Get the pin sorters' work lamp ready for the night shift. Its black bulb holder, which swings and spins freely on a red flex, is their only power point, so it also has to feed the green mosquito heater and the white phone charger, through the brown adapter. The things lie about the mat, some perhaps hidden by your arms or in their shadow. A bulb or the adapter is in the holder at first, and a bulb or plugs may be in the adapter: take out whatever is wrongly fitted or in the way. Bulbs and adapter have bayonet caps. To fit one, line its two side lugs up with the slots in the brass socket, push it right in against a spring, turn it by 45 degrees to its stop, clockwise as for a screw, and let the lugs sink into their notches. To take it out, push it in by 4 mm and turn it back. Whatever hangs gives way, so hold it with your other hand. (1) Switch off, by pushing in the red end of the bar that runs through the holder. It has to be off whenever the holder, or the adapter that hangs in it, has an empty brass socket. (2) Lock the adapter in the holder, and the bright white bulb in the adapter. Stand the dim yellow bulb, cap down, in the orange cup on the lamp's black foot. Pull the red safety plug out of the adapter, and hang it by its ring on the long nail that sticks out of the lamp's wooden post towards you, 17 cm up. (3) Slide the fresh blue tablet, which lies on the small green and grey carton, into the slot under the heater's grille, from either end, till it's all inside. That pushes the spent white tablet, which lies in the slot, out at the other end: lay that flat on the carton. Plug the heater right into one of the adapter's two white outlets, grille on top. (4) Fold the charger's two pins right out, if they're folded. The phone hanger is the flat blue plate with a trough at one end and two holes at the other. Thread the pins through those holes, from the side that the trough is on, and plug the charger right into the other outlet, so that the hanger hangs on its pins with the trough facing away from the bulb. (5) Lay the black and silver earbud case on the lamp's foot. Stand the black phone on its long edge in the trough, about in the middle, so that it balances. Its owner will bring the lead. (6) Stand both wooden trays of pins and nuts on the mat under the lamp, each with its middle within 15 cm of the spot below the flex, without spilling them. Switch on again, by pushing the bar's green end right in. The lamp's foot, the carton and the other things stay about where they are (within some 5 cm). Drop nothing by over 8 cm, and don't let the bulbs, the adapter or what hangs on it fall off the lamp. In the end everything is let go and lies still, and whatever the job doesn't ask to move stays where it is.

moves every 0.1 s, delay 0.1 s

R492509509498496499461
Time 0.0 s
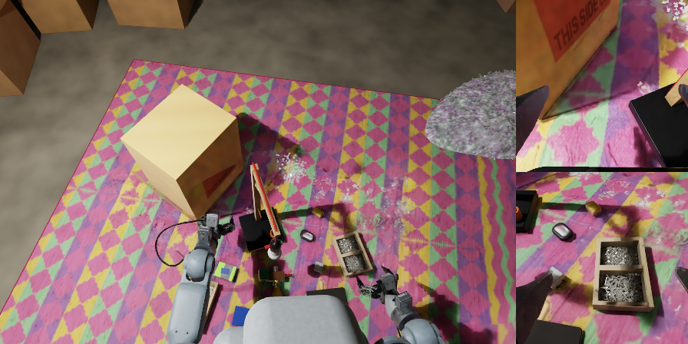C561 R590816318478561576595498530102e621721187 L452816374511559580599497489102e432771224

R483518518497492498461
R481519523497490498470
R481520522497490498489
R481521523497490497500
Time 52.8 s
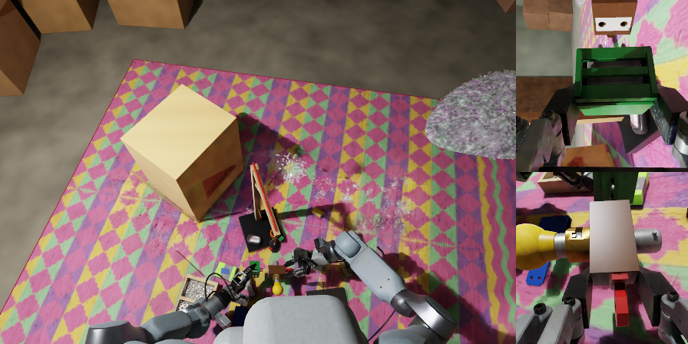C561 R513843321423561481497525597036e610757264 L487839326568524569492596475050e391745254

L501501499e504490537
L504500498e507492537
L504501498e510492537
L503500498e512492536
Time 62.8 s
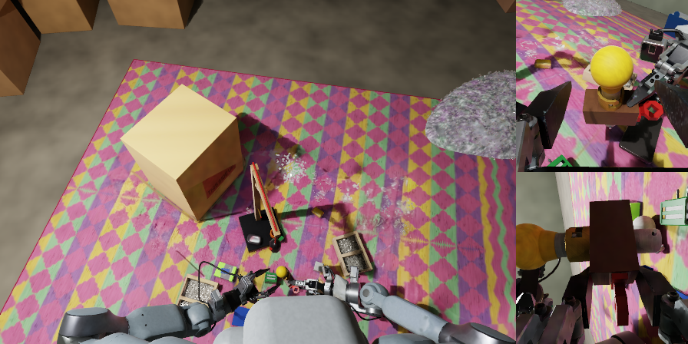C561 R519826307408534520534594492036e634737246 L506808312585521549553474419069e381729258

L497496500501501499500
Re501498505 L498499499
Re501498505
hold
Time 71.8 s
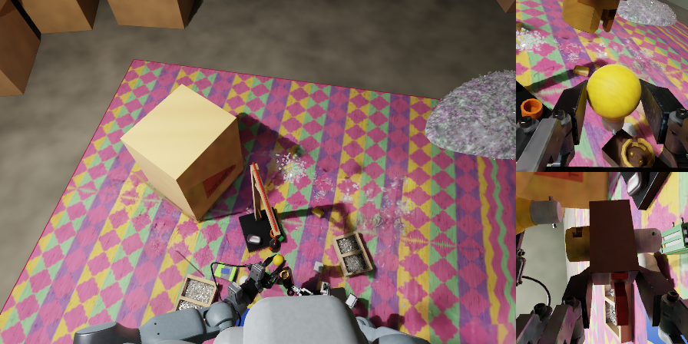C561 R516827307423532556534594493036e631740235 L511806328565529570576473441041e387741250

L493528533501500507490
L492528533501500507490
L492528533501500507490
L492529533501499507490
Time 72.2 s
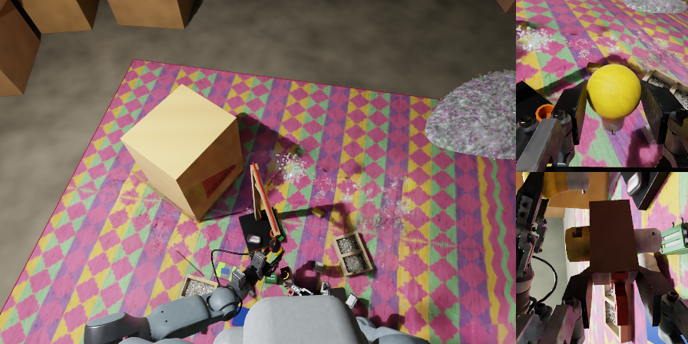C561 R516827307423532556534594493036e631740235 L511814340564533570577480439041e391745256

L493528533501499507490
L494528532501499508490
L493528533501499508490
L493528532501499507490
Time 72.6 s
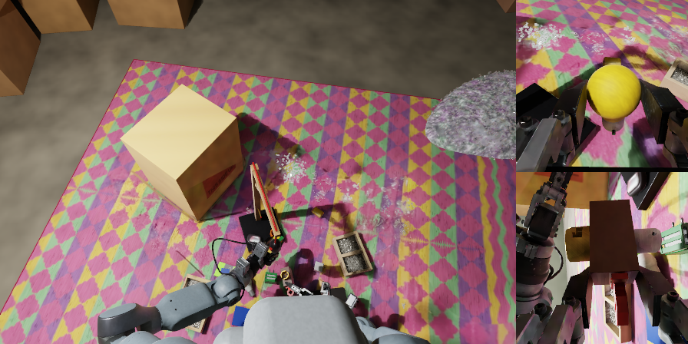C561 R516827307423532556534594493036e631740235 L512824352561537570578488438041e397749262

L492529533501499508490
L493527530501499507490
L493523526501499506490
L492521520501499506490
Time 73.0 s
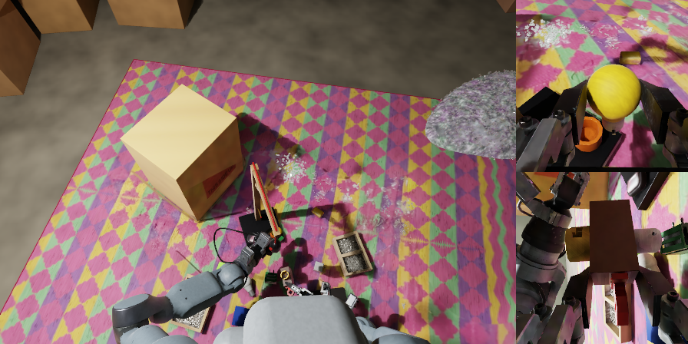C561 R516827307423532556534594493036e631740235 L512832363559539571578496437041e404752268

L493520514500499504490
L494519509500499503490
L493517507
L493514506e505501507
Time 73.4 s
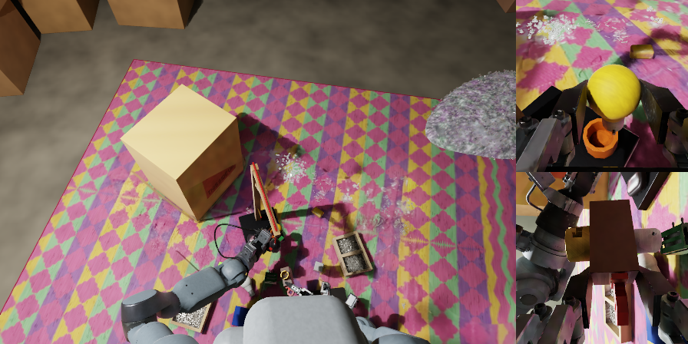C561 R516827307423532556534594493036e631740235 L512837368557541571578500437041e409754271

L494512506
L494512505499499502490
L494513504
L494513505500499502490
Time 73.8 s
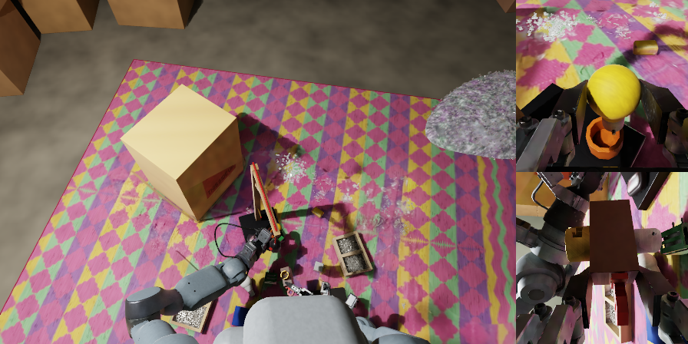C561 R516827307423532556534594493036e631740235 L512840369557541571578500437041e411754273

L494510504
L494507502
L494505501
L495504501
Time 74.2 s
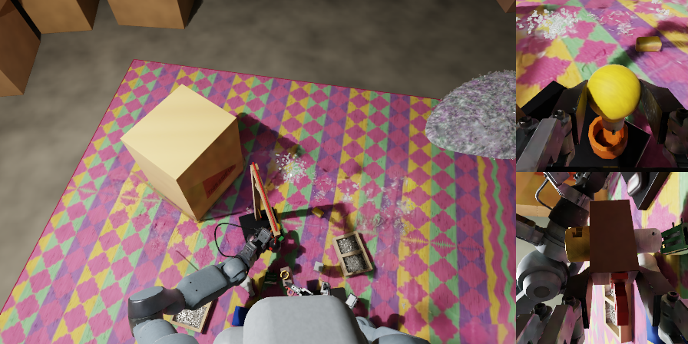C561 R516827307423532556534594493036e631740235 L511842370557541571578501437041e412755274

L496503501
L497503500
L497503500
L498502500
L498502500
L498502500
L498502500
L498502500
L498502500
L498502500
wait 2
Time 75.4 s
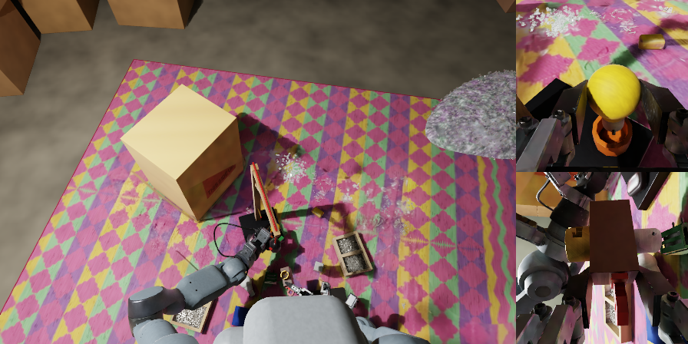C561 R516827307423532556534594493036e631740235 L510843371556542572578502438041e412755274

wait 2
L500503500
L500506500499500501490
L501506500
L501503500
hold
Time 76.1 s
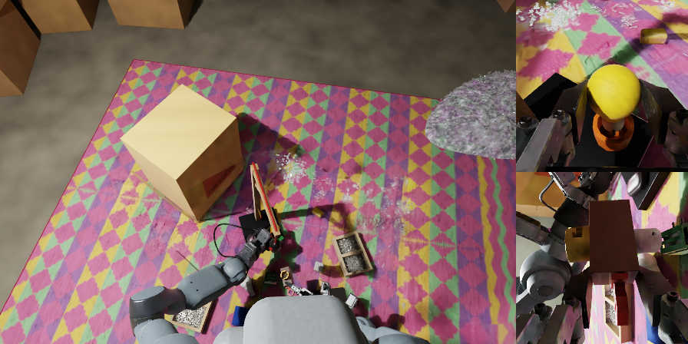C561 R516827307423532556534594493036e631740235 L510845370555543571578502438041e413756274

hold
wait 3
L501503500
L501506500
L500509500
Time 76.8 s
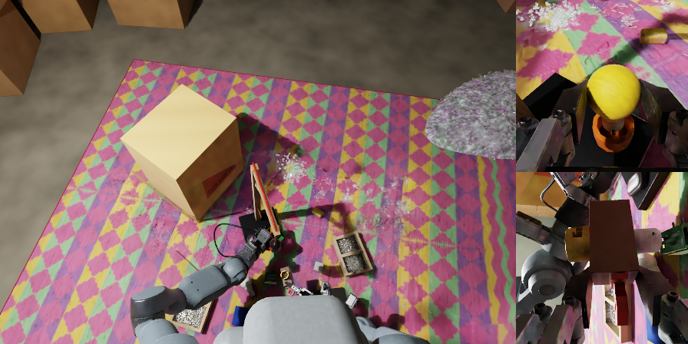C561 R516827307423532556534594493036e631740235 L510846371556543571578502438041e413756274

L499510499
L499507499
L499506499
L500507500
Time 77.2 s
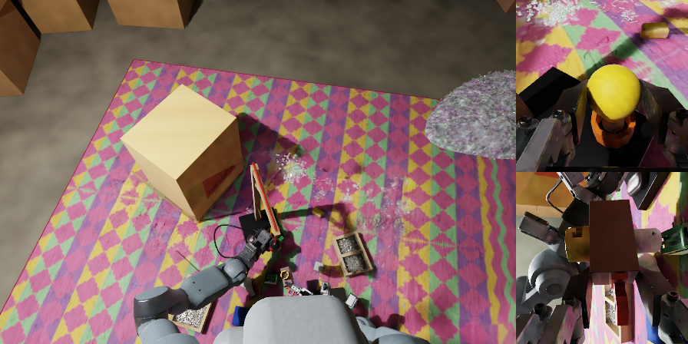C561 R516827307423532556534594493036e631740235 L510849371556543571578502438041e415757274

L500509500
L499508499
L499504499
hold
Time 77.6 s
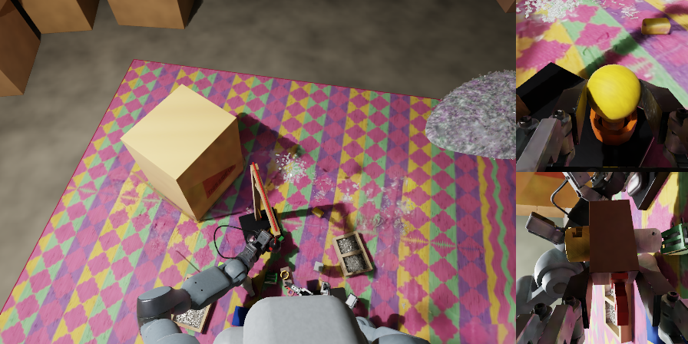C561 R516827307423532556534594493036e631740235 L510851371556543571578502438041e417758274

hold
hold
L500500499500500500526
L500500500500500500526
L500500500500500500523
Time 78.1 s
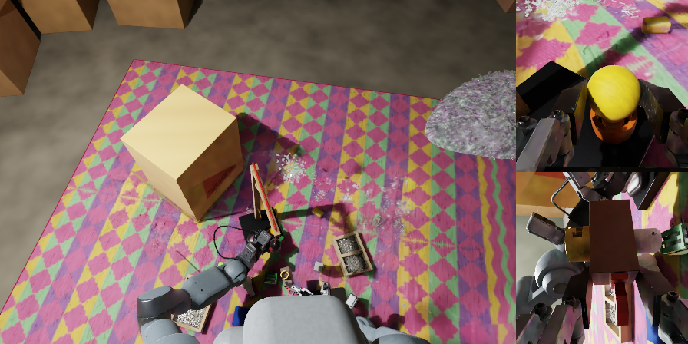C561 R516827307423532556534594493036e631740235 L510851371555543571578502438051e417758274

L500500500501500500507
hold
hold
hold
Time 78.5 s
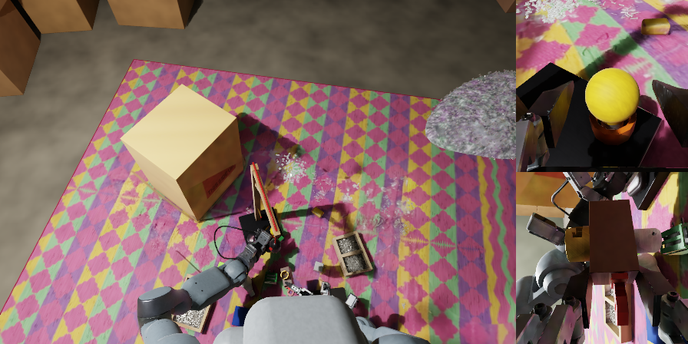C561 R516827307423532556534594493036e631740235 L510851371556542572578502438066e416758274

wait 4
R497486510505502503490 L490490487
R493473521510504505490 L480479474
R490468525513504506490 L479469468500506498514
R490467525513504506490 L489461469501511495514
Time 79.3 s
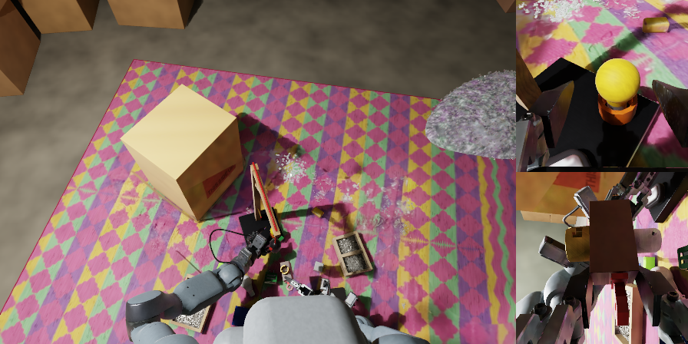C561 R515820313424523561529596501036e630741235 L505846364556542571578502437068e409754270

R495482516522499491490 L492460479503513493510
R499495507531495477490 L495462483503514493500
R501502501525496479490e499501499 L495472490502511495500
R502503501525496478490e499501496 L494471490503511495500
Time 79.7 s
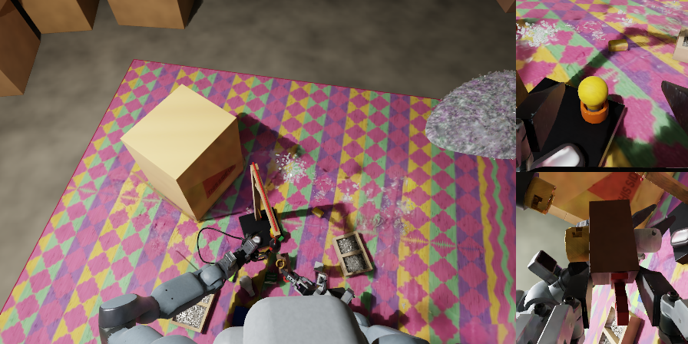C561 R513813318425514565544584533036e629743235 L501832355572535560565498424079e396745267

R502502501530495474490 L495468487503513494500
R502501501524496479490 L492473491502510495500
R501501502525496479490 L493472491503510495500
R500500501530495474490e496504487 L494468487503513494500
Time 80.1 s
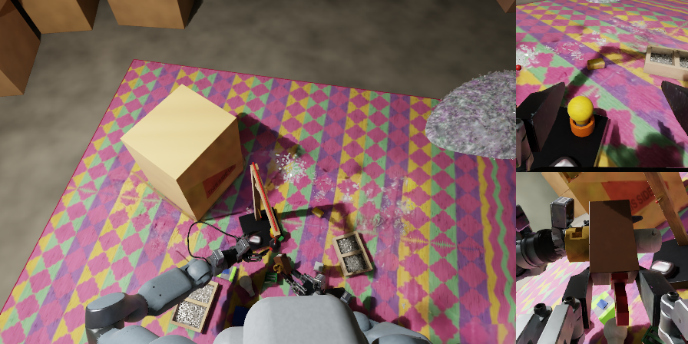C561 R513814317425515564563546563036e629743235 L500821349583527548551496414079e391739267

R501500502525496479490e494505484 L492472491503511495500
R503501503525497480490 L491472493503510495500
R502501502530496475490 L492469488503512494500
R503502502525497479490 L491473493503510495500
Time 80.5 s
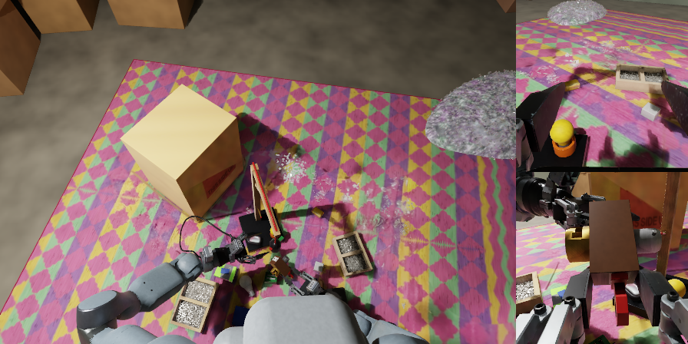C561 R513814318425514564564493577036e627744231 L498810343593518533534495406079e388735267

R502500502525497479490 L492473493503510495500e497498496
R501500502530495474490 L493469488503513494500e498500496
R501499501525496479490 L491473493503510495500
R501498502526496480490e497502494 L492474493503510495500
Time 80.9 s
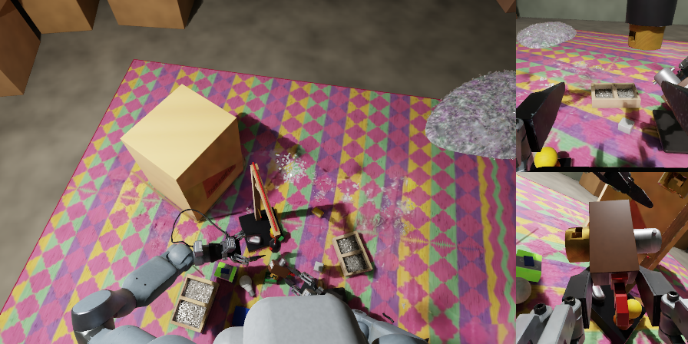C561 R513814318425515565547444568036e627745230 L496799337598509517517496402079e387733267

R501499501531495475490e497502494 L494469488503512494500
R502500502525497480490 L495473493503510496500
R501499502527496478490 L511481496502506497500e505507500
R500499501534495472490 L525485497501505497500e509514500
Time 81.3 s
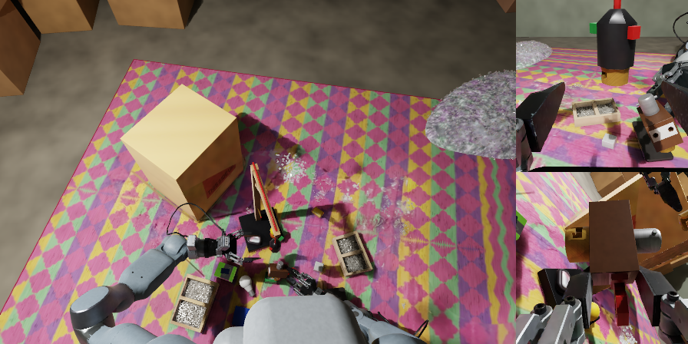C561 R513814318425515565518410540036e626745228 L495789333600503502502499400079e387733268

R500497501524496481490 L525488495501504497500
R497495516512502495490 L525493499
R495494529510506501490 L527498501
R495495525507505502490 L524496498
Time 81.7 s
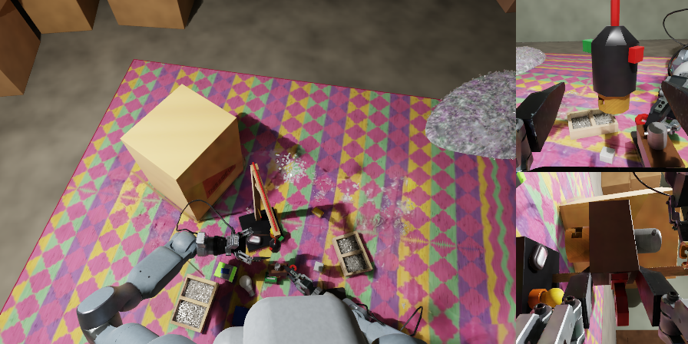C561 R513813321427512568496401513036e625746229 L504786332600501499499500400079e390737269

R498496521506504502490 L510497499e505508496
R499494520506504502490 L501499501e503508493
R498493520505504502490 L500498501
R499494516504503501490
